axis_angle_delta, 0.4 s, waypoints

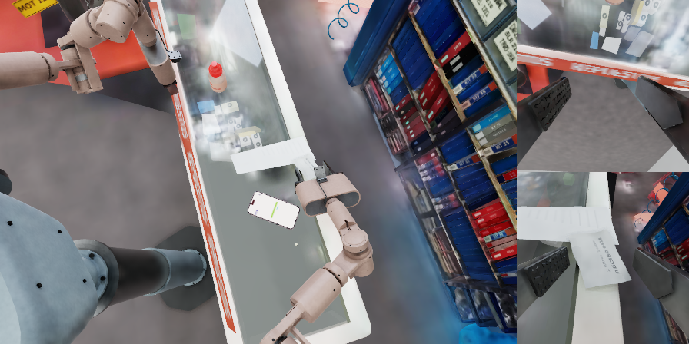R 657 -62 18, 25 67 -69, 94 -34 0, 81. L 438 390 114, 0 1 -100, -14 -99 -1, 82. Camera 373 -194 993, 14 21 -97, 83 -55 0

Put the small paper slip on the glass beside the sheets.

right position: -1.6 0.7 -0.2; rotation: -0.82 -0.22 0.52 0.2; gripper: 8.2
left position: 0.2 -0.1 0.1; rotation: -0.18 -0.87 -0.46 0.3; gripper: 8.2
